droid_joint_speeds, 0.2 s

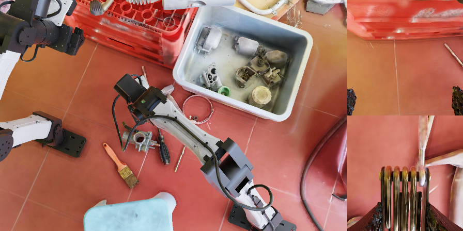R joints 69 130 112 -61 7 19, 188 100 72, 18 13 -98, 76 -65 5, 40. L joints 0 69 86 -81 2 0, 249 345 285, 43 -4 -90, -3 -100 3, 89. Camera -32 -74 1146, 21 9 -97, 38 -93 0

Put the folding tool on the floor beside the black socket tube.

[-0.11, -0.45, -0.68, 0.25, -0.09, -0.24, 1.00, -0.32, -0.12, -0.22, 0.04, -0.13, -0.26, 0.07]
